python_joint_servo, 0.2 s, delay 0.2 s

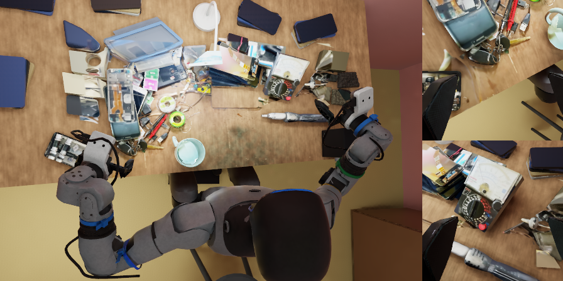R joints -20 -43 -32 -23 -12 79 82, 290 -276 181, 73 32 -60, 37 -93 -5, 82. L joints 43 71 67 -27 -19 76 -86, 137 308 153, 33 -32 -89, -35 -91 20, 82. Camera 149 199 858, 3 -19 -98, -2 -98 19
right.servo_j([-0.354, -0.747, -0.559, -0.398, -0.214, 1.375, 1.428])
right.gripper.move(0.082)
left.servo_j([0.745, 1.233, 1.165, -0.473, -0.340, 1.320, -1.500])
left.gripper.move(0.082)

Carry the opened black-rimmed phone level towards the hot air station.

left.servo_j([0.585, 1.298, 0.880, 0.210, -0.407, 0.971, -1.503])
